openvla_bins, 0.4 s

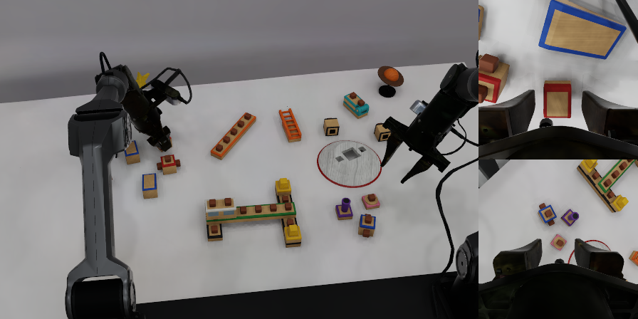R 315 18 1207, -39 69 61, -74 -63 24, 44. L -189 -51 1433, 28 50 82, -59 -58 56, 53. Camera 1047, 0 -68 -73

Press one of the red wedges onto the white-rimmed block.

128 128 128 128 128 128 113 129 132 133 128 128 128 138
